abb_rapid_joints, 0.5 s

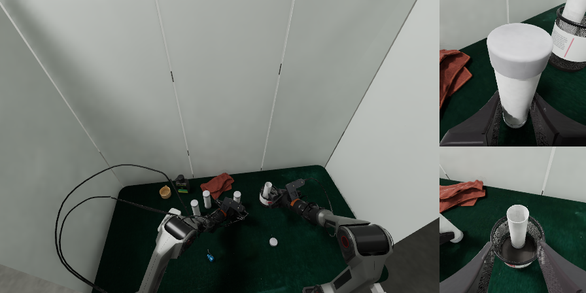R joints -1 97 -36 -46 -26 31, 404 -242 135, 76 31 -56, 35 -94 -4, 51. L joints -40 135 -69 4 -36 -2, 426 -63 47, 68 -59 -44, -66 -75 -1, 31. Camera -80 37 975, 70 -4 -71, -8 -100 -3
T_ROB_R: MoveAbsJ [-0.5,97.2,-36.4,-45.8,-26.4,31.4], vmax, fine, tool0;
T_ROB_R: g_MoveTo 51.1;
T_ROB_L: MoveAbsJ [-39.8,135.1,-68.9,4.3,-36.2,-1.7], vmax, fine, tool0;
T_ROB_L: g_MoveTo 31.2;

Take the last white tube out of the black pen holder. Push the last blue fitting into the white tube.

T_ROB_R: MoveAbsJ [-7.8,103.6,-39.3,-56.6,-38.4,28.8], vmax, fine, tool0;
T_ROB_R: g_MoveTo 49.7;
T_ROB_L: MoveAbsJ [-39.8,135.7,-69.7,3.5,-36.3,-1.5], vmax, fine, tool0;
T_ROB_L: g_MoveTo 0.0;
